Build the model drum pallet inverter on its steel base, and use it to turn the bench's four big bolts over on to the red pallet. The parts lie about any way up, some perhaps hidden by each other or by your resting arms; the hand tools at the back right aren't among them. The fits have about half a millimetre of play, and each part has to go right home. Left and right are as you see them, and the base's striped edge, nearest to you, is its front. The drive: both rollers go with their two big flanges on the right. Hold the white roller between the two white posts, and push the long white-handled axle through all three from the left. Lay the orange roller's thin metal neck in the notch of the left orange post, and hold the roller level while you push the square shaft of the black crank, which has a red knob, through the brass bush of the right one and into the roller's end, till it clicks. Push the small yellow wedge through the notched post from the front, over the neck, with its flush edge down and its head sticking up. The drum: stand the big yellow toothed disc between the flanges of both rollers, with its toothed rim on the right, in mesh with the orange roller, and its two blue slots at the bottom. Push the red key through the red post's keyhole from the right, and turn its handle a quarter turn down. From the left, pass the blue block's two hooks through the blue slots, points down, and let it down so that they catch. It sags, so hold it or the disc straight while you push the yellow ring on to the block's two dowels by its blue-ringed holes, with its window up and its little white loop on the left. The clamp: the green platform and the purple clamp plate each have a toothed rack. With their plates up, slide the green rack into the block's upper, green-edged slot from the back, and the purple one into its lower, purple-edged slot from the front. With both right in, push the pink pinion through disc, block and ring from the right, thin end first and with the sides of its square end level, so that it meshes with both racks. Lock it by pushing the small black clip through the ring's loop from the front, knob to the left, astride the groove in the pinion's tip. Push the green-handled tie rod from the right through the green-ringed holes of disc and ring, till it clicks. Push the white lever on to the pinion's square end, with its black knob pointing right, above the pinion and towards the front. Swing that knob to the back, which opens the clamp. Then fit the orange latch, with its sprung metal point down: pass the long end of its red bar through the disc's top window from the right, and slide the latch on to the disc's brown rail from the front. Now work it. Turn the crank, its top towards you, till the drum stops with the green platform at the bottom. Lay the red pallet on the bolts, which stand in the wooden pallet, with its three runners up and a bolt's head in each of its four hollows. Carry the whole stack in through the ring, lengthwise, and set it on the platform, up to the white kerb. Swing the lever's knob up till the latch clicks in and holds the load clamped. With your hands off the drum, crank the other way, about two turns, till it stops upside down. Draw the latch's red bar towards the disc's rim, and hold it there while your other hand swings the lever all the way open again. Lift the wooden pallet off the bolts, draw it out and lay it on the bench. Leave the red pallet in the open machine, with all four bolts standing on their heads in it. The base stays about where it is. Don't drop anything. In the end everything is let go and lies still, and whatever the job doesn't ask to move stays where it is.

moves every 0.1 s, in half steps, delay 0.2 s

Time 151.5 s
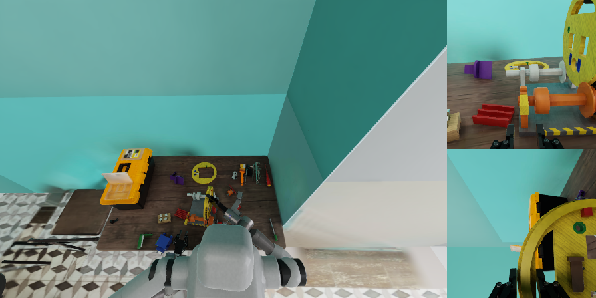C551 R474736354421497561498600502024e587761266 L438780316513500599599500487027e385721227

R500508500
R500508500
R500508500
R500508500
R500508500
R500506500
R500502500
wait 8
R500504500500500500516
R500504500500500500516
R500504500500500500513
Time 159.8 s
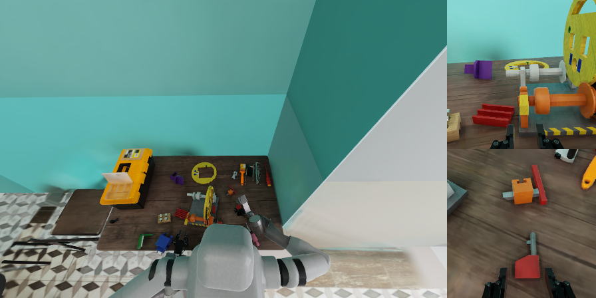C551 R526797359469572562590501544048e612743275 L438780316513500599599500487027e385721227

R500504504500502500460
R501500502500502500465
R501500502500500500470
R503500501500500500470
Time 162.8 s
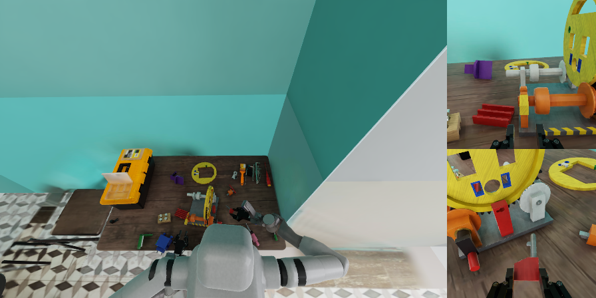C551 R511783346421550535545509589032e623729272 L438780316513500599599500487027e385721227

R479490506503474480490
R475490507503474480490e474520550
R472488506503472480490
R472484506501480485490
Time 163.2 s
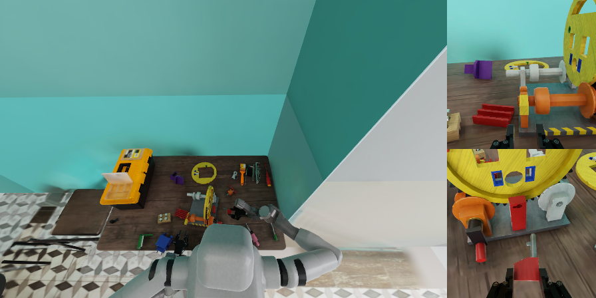C551 R508783346424562520527502596032e619731281 L438780316513500599599500487027e385721227

R477484508501488491490
R481488505500492496490
R484492504499492496490
R484492504498492494490
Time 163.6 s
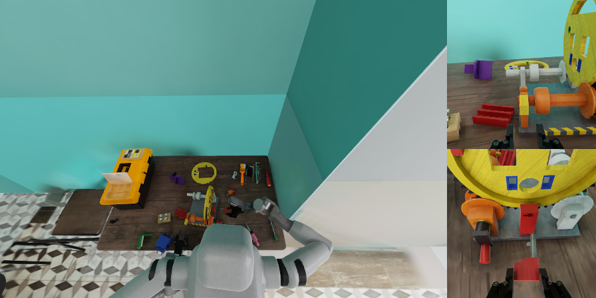C551 R504780347428568512516500599032e615732289 L438780316513500599599500487027e385721227

R485492506500492494490
R484492504500494496490
R492496501
R496498500
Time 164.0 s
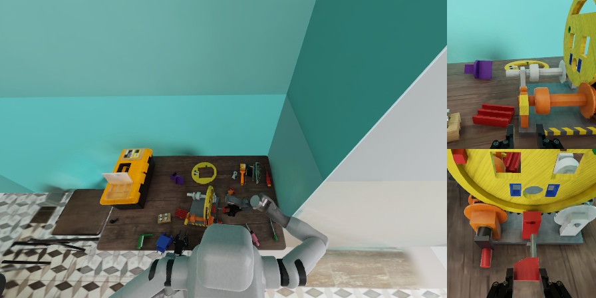C551 R501779347430571507511500599032e612733293 L438780316513500599599500487027e385721227

hold
hold
R493500498
R487500499501498502490
R487500500
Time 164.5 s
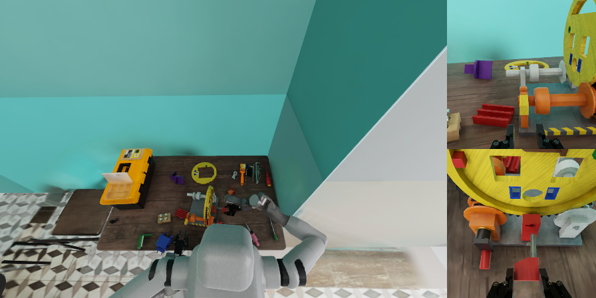C551 R500779347430571507511500599032e611733295 L438780316513500599599500487027e385721227

R490500502
R492500501
R494500502
R494502502
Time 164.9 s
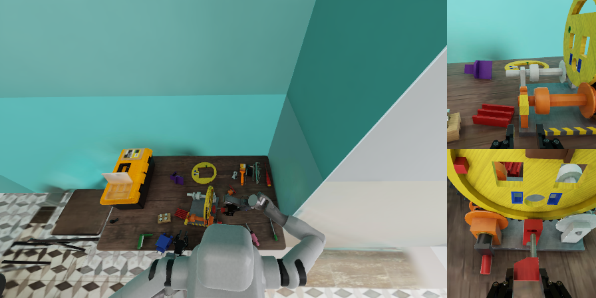C551 R499779347430571507510500600032e610733295 L438780316513500599599500487027e385721227

R494502502
R494500500
R494500500
R492500501
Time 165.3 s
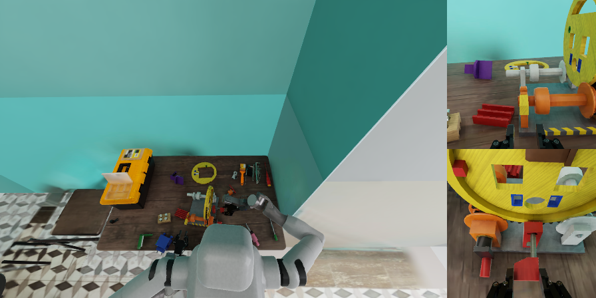C551 R498779348430571507510500600032e610734296 L438780316513500599599500487027e385721227

R492502501
R494502500
R494502500
R493502498
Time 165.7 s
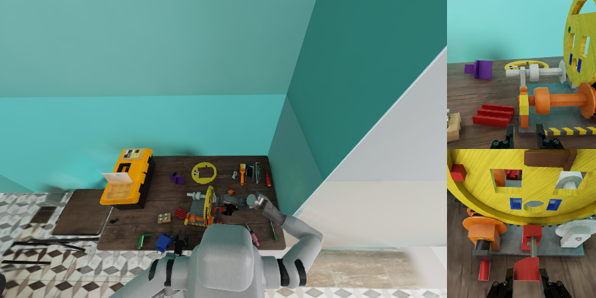C551 R496778348429571507510500600032e609734297 L438780316513500599599500487027e385721227

R493502498
R494502500
R494502500
R494502500
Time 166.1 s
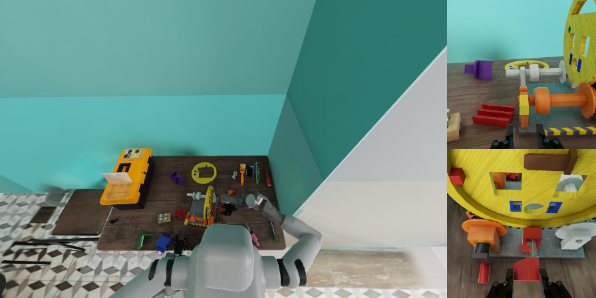C551 R495778348429571507510500600032e608735297 L438780316513500599599500487027e385721227

R494502500
R494502500
R493502498
R493502498
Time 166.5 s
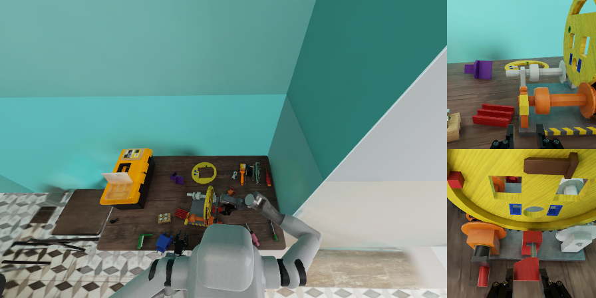C551 R494778348429571507510500600032e607735298 L438780316513500599599500487027e385721227

R494502500
R494502500
R491502499
R487502500
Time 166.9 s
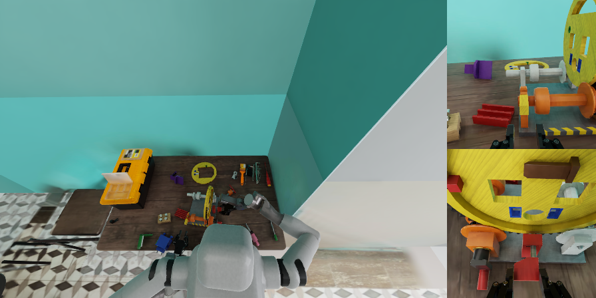C551 R493778348429571507510500600032e606736299 L438780316513500599599500487027e385721227

R485502501
R489502500
R493502498
R494502500
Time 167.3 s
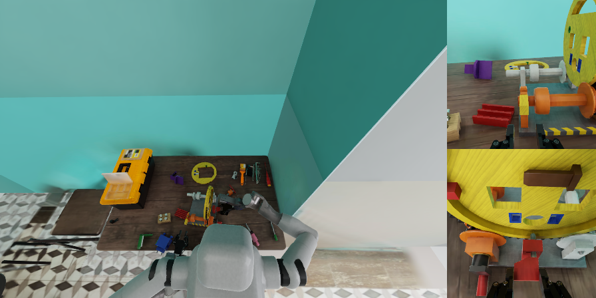C551 R490778349429571507510500600032e604736300 L438780316513500599599500487027e385721227

R494502500
R494502500
R494502500
R493502498
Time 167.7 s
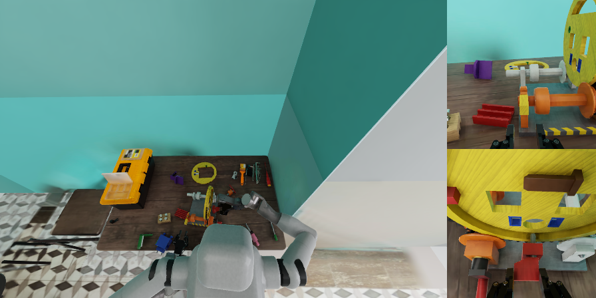C551 R489778349429571507510500600032e604737300 L438780316513500599599500487027e385721227

R494502500
R500500500
hold
R502500499
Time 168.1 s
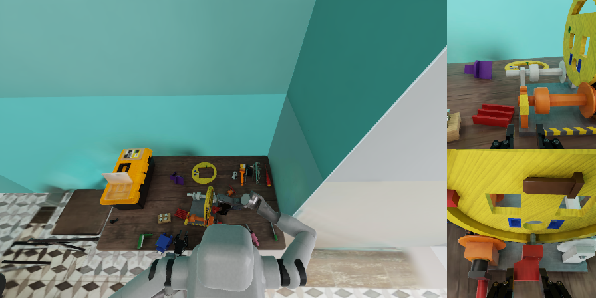C551 R489778349430571507510500600032e603737300 L438780316513500599599500487027e385721227

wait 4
R497500499
hold
R497500499514500497490
R497502499526500497490
R499502498531500497490
R499504496531500497490
R499504496532500495490
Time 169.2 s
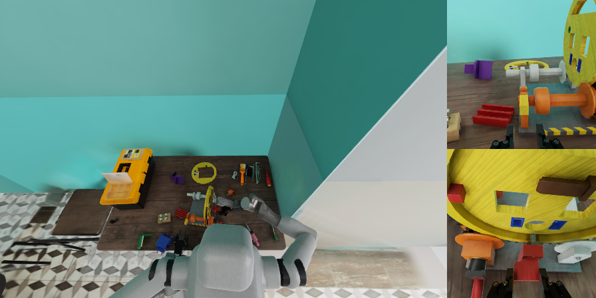C551 R489779349431570518510485598032e605737298 L438780316513500599599500487027e385721227

R499504498532500495490
R499504498531500497490
R499504498531500497490
R499504498530500495490
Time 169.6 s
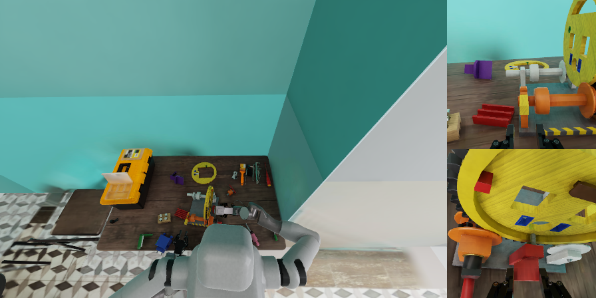C551 R489779349434566534509462592032e607738295 L438780316513500599599500487027e385721227

R499504496530498495490
R499504498530498495490
R499506498531500497490
R499506498531500497490
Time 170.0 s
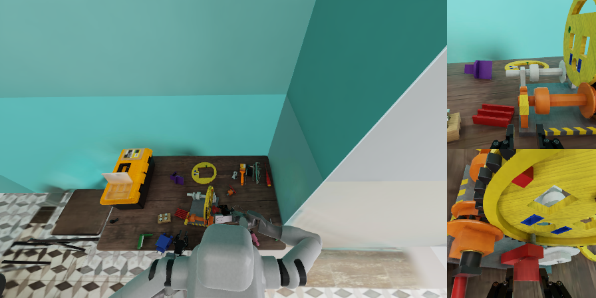C551 R489780349435559549507441580032e608738292 L438780316513500599599500487027e385721227

R499506498530500495490
R499506498530500495490
R499506498530500495490
R497506499516500498490
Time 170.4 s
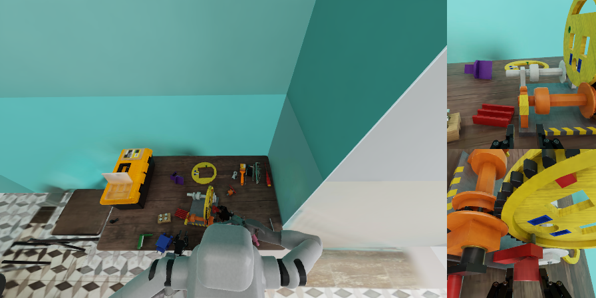C551 R489780349437547561505423564032e609740290 L438780316513500599599500487027e385721227

R497504497
hold
hold
R499502498500500500514
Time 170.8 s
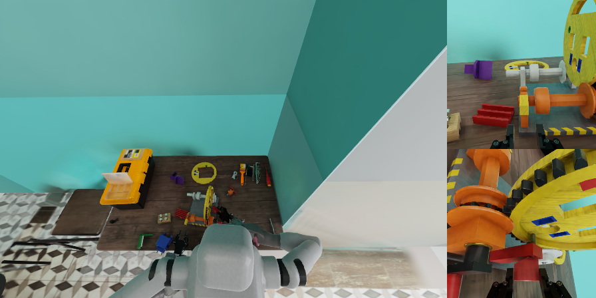C551 R489781350437543565504419558032e608740289 L438780316513500599599500487027e385721227

R499502498500500500509
R499502498500500500506
hold
hold
hold
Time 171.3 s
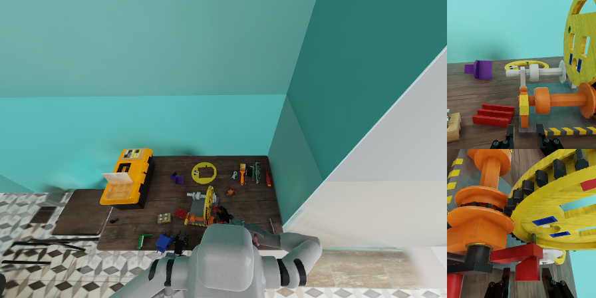C551 R489781349437543565504419558040e608740289 L438780316513500599599500487027e385721227

R515500499
R529500498
R525500499
R523498500
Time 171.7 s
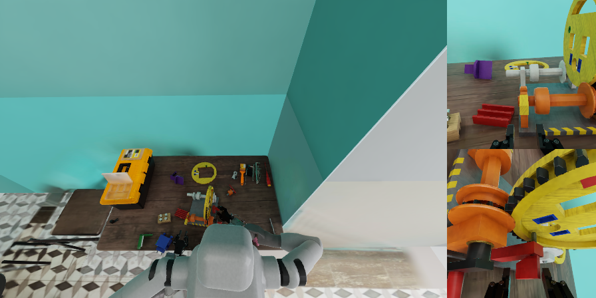C551 R492781349437543565504419558040e610739288 L438780316513500599599500487027e385721227

R523496498
R523498500
R519496499
R516496498
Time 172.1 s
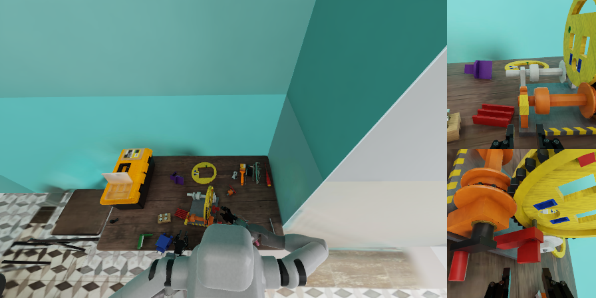C551 R496781348437543565504419558040e614736286 L438780316513500599599500487027e385721227

R515496499
R515498501
R515496501
R511498500
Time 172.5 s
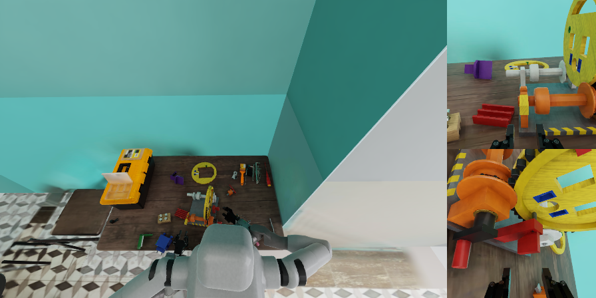C551 R499781348437543565504419558040e616734284 L438780316513500599599500487027e385721227

R504496500
hold
hold
hold
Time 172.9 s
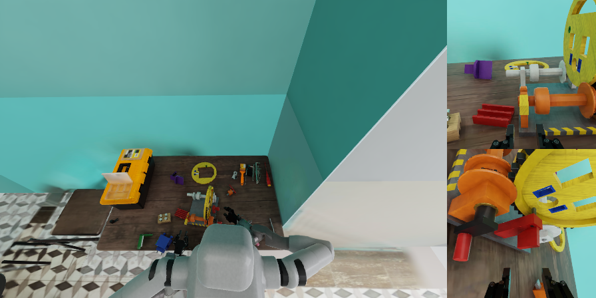C551 R500781348437543565504419558040e617733284 L438780316513500599599500487027e385721227

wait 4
L495492491488506496500
L488484485474512493500
L489476481470518494533
L489476481468518495533
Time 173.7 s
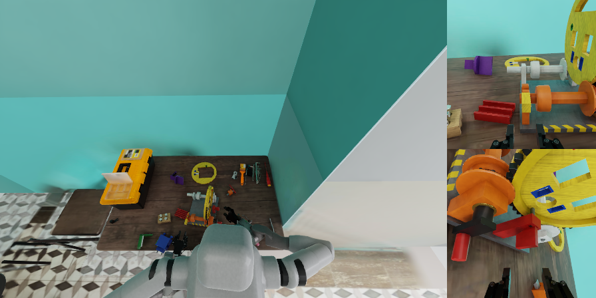C551 R500781348437543565504419558040e617733284 L436780315516509598599495484027e380714236

L484478480467518497521
L486478480468518499505
L480482475466520500500
L468482471464518500500
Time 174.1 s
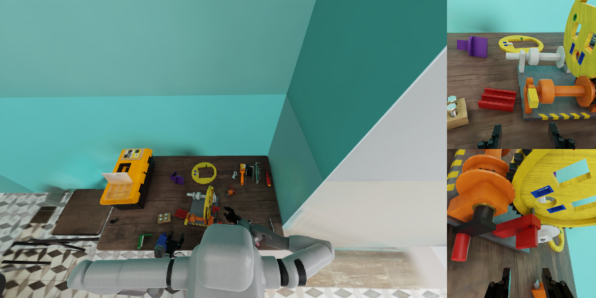C551 R500781348437543565504419558040e617733284 L431775312526529592597488477059e373693265

L445484473474512505500
L441492466481510505500
L440494469486506503500e504388373
L434496467494502500500e500422368
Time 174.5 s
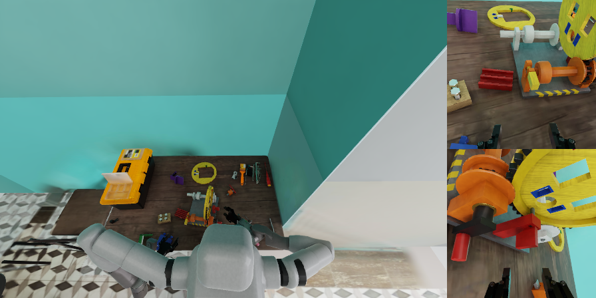C551 R500781348437543565504419558040e617733284 L424774305534548581594485470059e378676281

L423504458499498503500e498456373
L425512457504496505500e496484391
L441524460508498510500
L452532462507500512500
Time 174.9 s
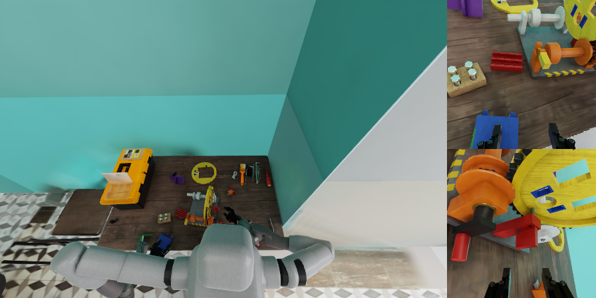C551 R500781348437543565504419558040e617733284 L412775297534552579594486469059e378667264

L460532466504500511500
L473520478505500507500
L483522487504502505500
L488526491504504505500
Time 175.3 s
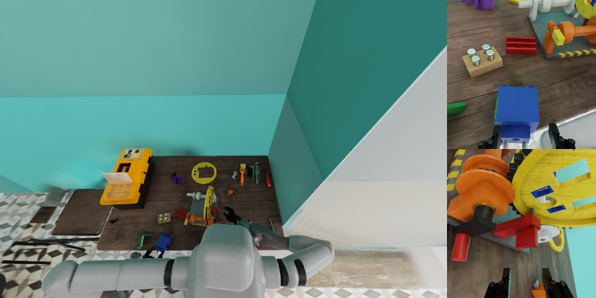C551 R500781348437543565504419558040e617733284 L404781290531551580595494468059e376672254

L491526493
L493522494501502504500
L493518494
L494516496501502502500
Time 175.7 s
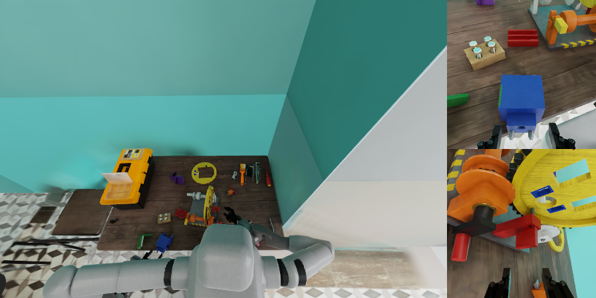C551 R500781348437543565504419558040e617733284 L403785288531551580594497466059e375676252

L494514496503504501500
L495512498503504503500
L495512498
L497510499e496514508
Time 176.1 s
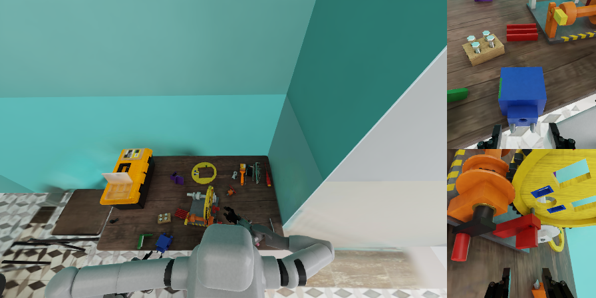C551 R500781348437543565504419558040e617733284 L401788287532550580593499464059e374679251

L499506498
hold
hold
hold
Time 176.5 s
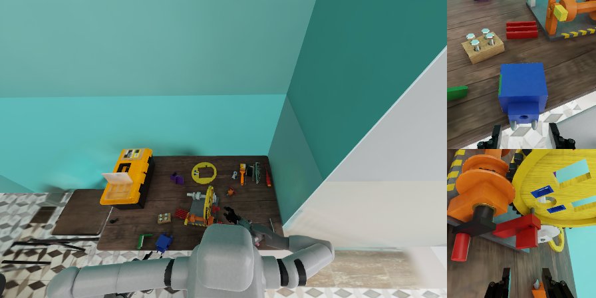C551 R500781348437543565504419558040e617733284 L401790287532550580593499464059e373681251

hold
L505508513
L508514523
L510514526
L509512520
L507510514
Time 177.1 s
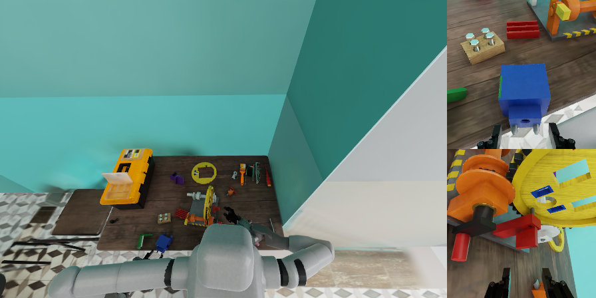C551 R500781348437543565504419558040e617733284 L402792290532550581593499464059e373683252

L507508512
L507508512
L507508512
L507506512
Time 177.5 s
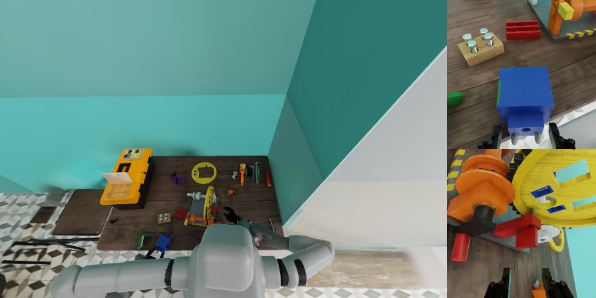C551 R500781348437543565504419558040e617733284 L403794293532550581593499464059e373684253

L506506511
L505502507502500499460
L501500504501500502460
L501500502501500502460
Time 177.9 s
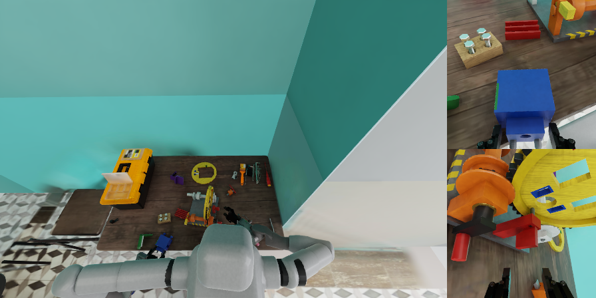C551 R500781348437543565504419558040e617733284 L404795294532550581593499464048e372685253

L500500500500500500460
L498500501500498500460
L500500500500500500460
hold
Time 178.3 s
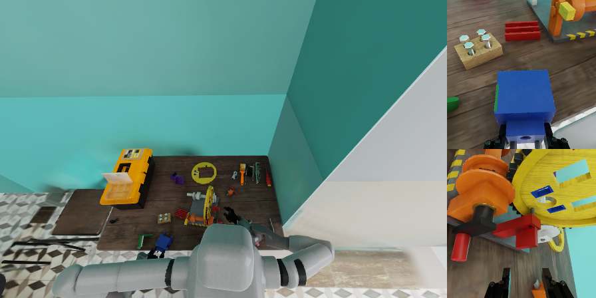C551 R500781348437543565504419558040e617733284 L404795294531550581593500464044e373685253

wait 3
L511464519503508497490
L524426536505518496490
L530412559509526495490
L534420570511530494490
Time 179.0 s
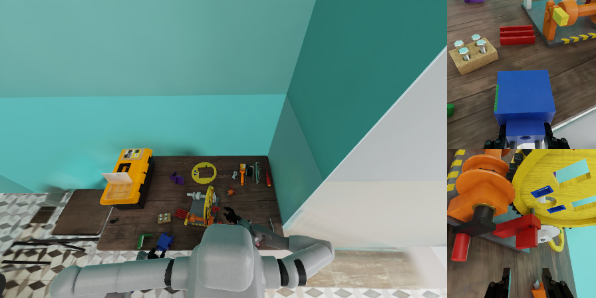C551 R500781348437543565504419558040e617733284 L407788297538548579590498457044e374680252

L540430575513532495490
L540436575511534496490
L538448569509530497490
L534456564508528499490
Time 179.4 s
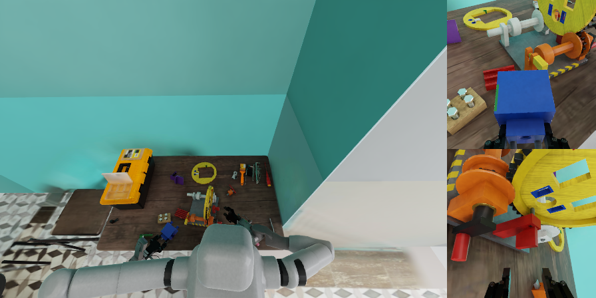C551 R500781348437543565504419558040e617733284 L415775311558541570578497437044e377670250

L529466551506522500490e500502489
L526468554508522499490e498512488
L528466560508526499490
L524470555508522499490
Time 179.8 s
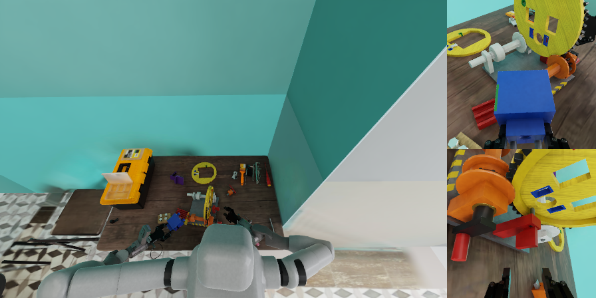C551 R500781348437543565504419558040e617733284 L421769320569539561567498426044e377669250

L525474557506524500490
L531478561505528502490
L524478553509520501490
L524482553506522500490
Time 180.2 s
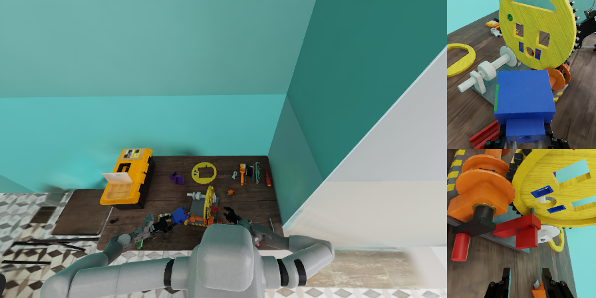C551 R500781348437543565504419558040e617733284 L428764332580538546550500413044e375676252

L530490559501530504490
L521484552505520502490
L521490550505520502490
L528504552500530504490
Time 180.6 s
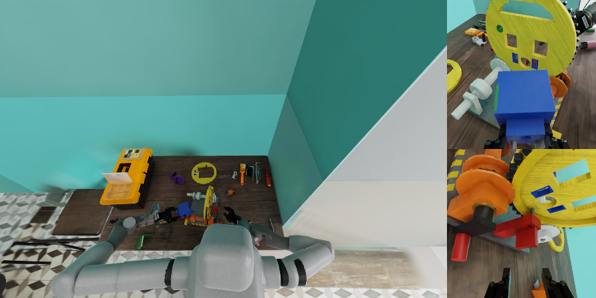C551 R500781348437543565504419558040e617733284 L433762341586538533534502406044e372687257

L537502565501532504490
L535506566502532506490
L533512556500530506490
L532510546501524504490
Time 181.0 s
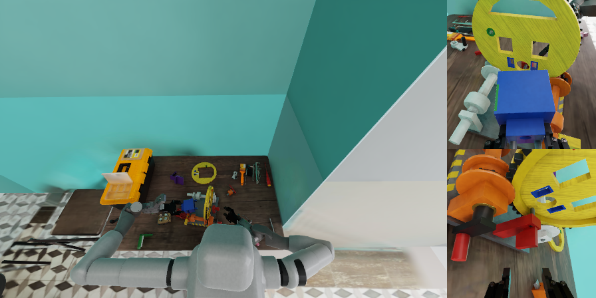C551 R500781348437543565504419558040e617733284 L438766349589544510511500401044e373703267

L525506533501518502490
L523506523501514504490
L521506516501510504490
L520506508501508502490
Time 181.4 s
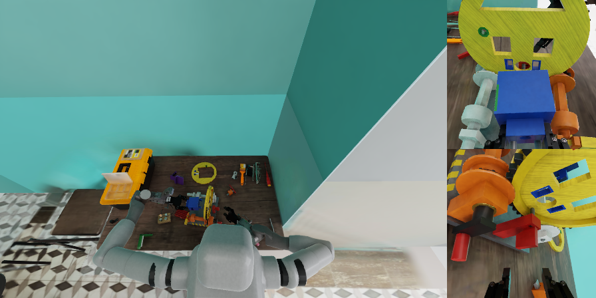C551 R500781348437543565504419558040e617733284 L443770355588548496495500400044e377715278

L515506505501508504490
L514504503500508504490e506492523
L515504505501506502490
L515504505501506502490
